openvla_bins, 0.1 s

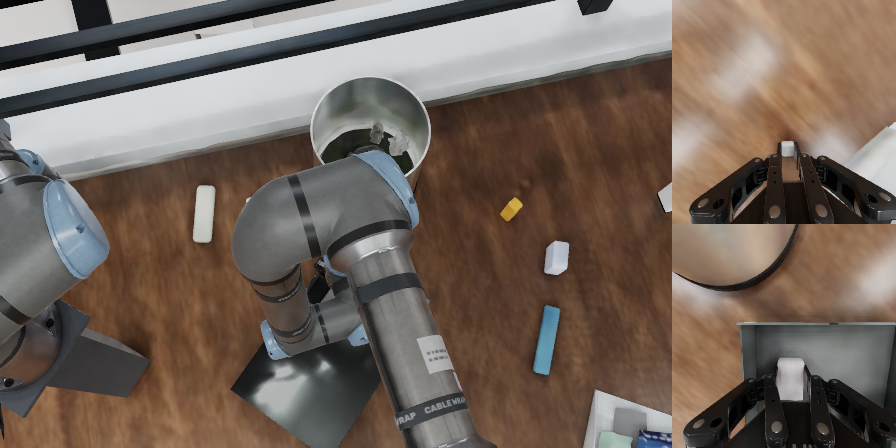R 16 139 1587, 0 27 96, 82 55 -15, 40. L -591 -22 1650, 0 27 96, -85 -50 14, 21. Camera 1597, 0 -27 -96

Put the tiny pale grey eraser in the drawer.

126 132 127 128 128 128 3 129 128 124 128 128 128 0
